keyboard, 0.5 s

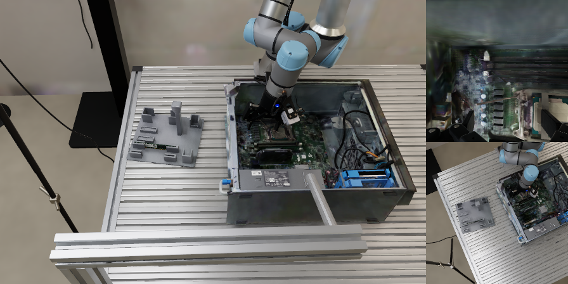R 161 903 803, -17 99 -1, 98 17 4, 88. Camera 954, 0 77 64, 100 0 0

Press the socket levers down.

> d4 r5 w13 i4 l4
